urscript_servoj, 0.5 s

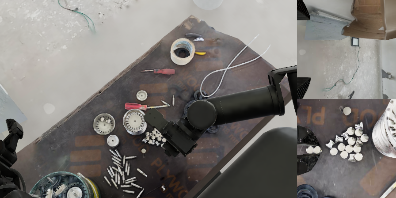R joints -5 -35 52 -98 -96 37 -65, 187 -124 21, 0 1 -100, -1 -100 -1, 15. L joints -11 10 -3 -103 7 53 -5, 593 230 249, 81 -12 -57, -15 -99 0, 105. Camera 165 29 995, 21 -23 -95, -73 -68 0
servoj([-0.0806, -0.6047, 0.9014, -1.7170, -1.6825, 0.6399, -1.1423]) # right
rq_move(219) # right
servoj([-0.1844, 0.1722, -0.0470, -1.8059, 0.1211, 0.9278, -0.0951]) # left
rq_move(0) # left

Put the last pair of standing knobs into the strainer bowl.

servoj([-0.1732, -0.5942, 0.8338, -1.9316, -1.8786, 0.6895, -1.4369]) # right
rq_move(255) # right
